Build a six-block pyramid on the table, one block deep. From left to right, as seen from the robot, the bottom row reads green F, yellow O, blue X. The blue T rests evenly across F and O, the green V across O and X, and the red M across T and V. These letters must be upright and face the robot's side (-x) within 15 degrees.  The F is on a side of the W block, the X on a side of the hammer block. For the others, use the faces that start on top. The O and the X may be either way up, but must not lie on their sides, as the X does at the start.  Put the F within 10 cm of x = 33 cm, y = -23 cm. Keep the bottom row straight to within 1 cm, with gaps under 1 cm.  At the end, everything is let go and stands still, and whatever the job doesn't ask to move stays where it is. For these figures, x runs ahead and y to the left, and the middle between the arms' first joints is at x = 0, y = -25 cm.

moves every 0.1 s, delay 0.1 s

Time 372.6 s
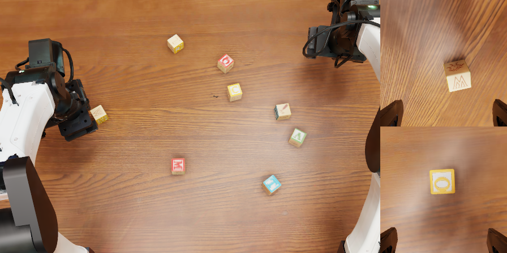C570 R576711369501594533600502491073 L439709328511598517460488591072

R498501513500498497500 L499501509497491491500
R497500510 L498503510495490489500
R497500509 L498505510494489488500
R497500508 L499503510496491490500
R497501507 L500500508499493493500
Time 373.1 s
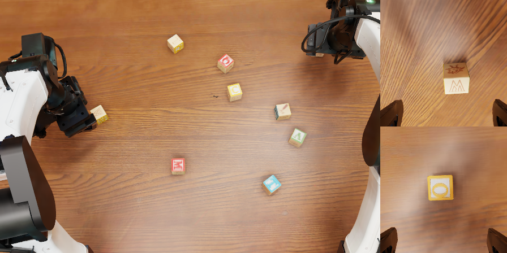C570 R576712371502595533600501492073 L438711329520597511450500587072

R497501505 L500497506500496496500
R499500503 L500497505500497497500
R500499502 L499497506501497498500
L499498505501497498500
L499499503
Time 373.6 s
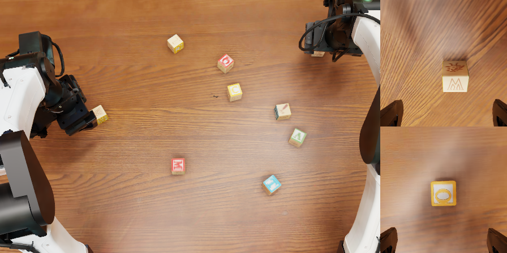C570 R576712372503594533600500493073 L438711330522597512448501586072

L499500502
hold
hold
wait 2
R503510508 L501509504504500493500
R505518516500499500500 L502516507508500487500
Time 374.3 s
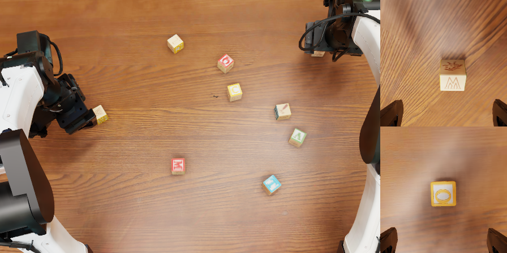C570 R576713374503594533600500493073 L437711333525595517446500584072

R505518513 L504517503507501487500
R505519510500498500500 L510521494503503487500
R504514510 L512519496504503488500
R503512512503499501500 L511519497505503488500
R503511509 L510517494503503490500
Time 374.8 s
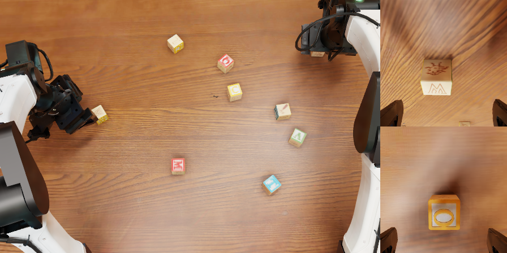C570 R576721377502595532600499496073 L438717335538589525445500583072

R503510506 L510515493502503493500
R503507506 L510514494501503496500
R503505505 L509514494500503497500
R503506504 L509515494499503498500
R503507504 L509515493498503499500
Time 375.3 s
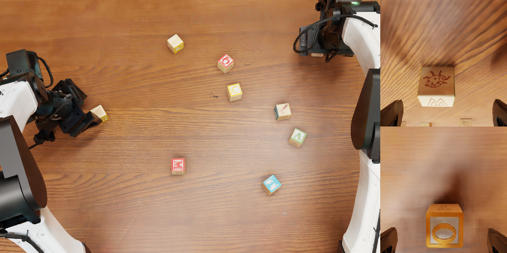C570 R576724378502595532600499496073 L439720336542587527445501584072

R503507503 L510514493498503499500
R503506502 L508511493
R503504501 L508509493
R503503501 L508508493
R503503501 L508507493
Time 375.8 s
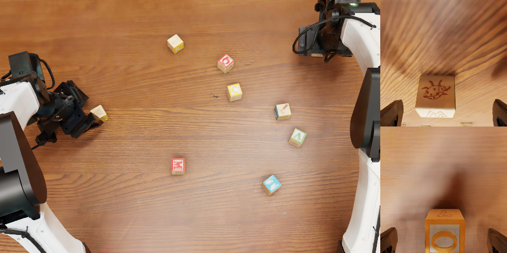C570 R576725379502594533600499496073 L439722336542587526445501584072

R503503501 L508507493
R503502500 L507505494
R503502499 L504503497
R502502498 L502501499
R501502498
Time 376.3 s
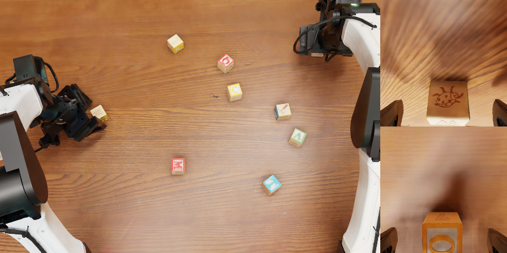C570 R577725380502594534600499496073 L441724334543587524447503585072

R499502498
R499502497
R499502498
R500502497
R500502498
R500501498
hold
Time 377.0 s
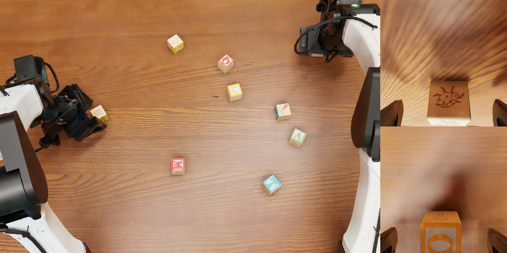C570 R577726379502594533600500496073 L441724334543587524447503585072

hold
R500500500500499500460 L500500500500500500460
R500500500500499500460 L500500500500500500460
R500500500500499500465 L500500500500500500465
R500500500500500500482 L500500500500500500483
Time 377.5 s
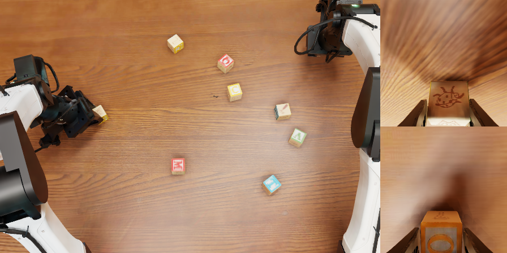C570 R576726379501594533600500496030 L441724334543587524447503585030

R500500500500500500488 L500500500500500500486
R500500500500500500488 L500500500500500500486
R500500500500500500488 L500500500500500500486
R500494500 L500491500
R500487500 L500482500
R499480495500503500490 L498478497501503507490
R498473492501505500490 L495474498503507515490
R500469483501509500490 L491472499505510522490
